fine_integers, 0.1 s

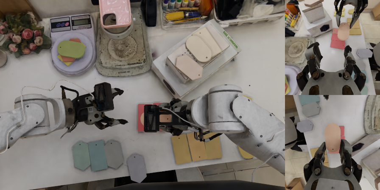R 279 -58 111, 2 53 -85, 100 -5 -1, 46. L 316 61 133, 12 -87 -48, -99 -13 -1, 74. Camera 208 5 903, 18 -1 -98, -5 -100 0
27900,-5795,11064,-19581,-18549,-5531,4605,31596,6072,13337,16917,-14837,10043,7368

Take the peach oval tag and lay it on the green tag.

28571,-4755,12048,-19010,-19070,-5484,0,28988,3804,13359,15324,-14897,9966,7306
